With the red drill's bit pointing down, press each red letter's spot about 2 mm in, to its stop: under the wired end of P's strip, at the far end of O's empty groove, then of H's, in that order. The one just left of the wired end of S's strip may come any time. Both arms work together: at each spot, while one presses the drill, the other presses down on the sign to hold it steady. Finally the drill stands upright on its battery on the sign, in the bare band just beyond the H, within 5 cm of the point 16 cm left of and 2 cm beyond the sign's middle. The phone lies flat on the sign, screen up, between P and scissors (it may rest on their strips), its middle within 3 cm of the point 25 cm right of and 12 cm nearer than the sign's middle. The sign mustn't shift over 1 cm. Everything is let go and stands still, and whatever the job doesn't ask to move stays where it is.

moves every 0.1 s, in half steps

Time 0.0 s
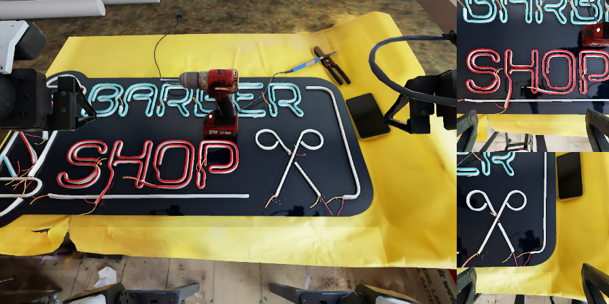C560 R571562304499590544600501501098 L431560306499588547600500502099

R507512514499500498500
R514524526499500496500
R524542547498500491500
R529556558496500489500
R530554563499498487500
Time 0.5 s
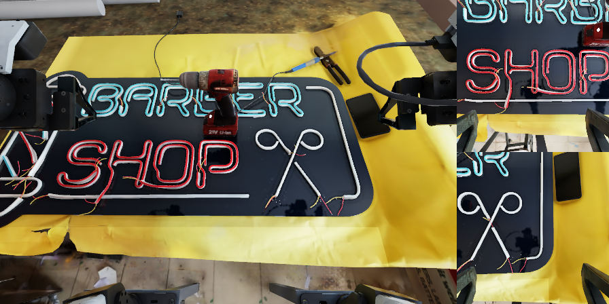C560 R573568310501591543600498500098 L431560306499588547600500502099

R534552566501498486500
R535550568502498484500
R537552570502496482500
R530540556501498486500
R530542554501498486500
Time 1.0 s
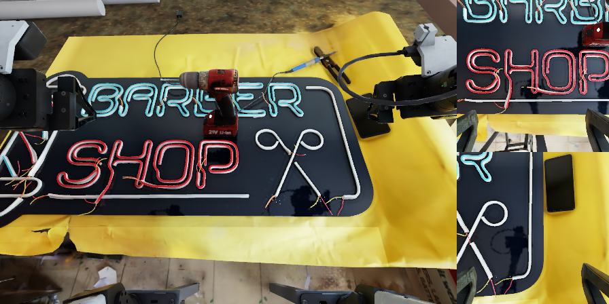C560 R579578322508591541600491501098 L431560306499588547600500502099

R531542559501498486500
R536554566500498484500
R529548552499498487500
R529548550499498487500
R532544555499496485500
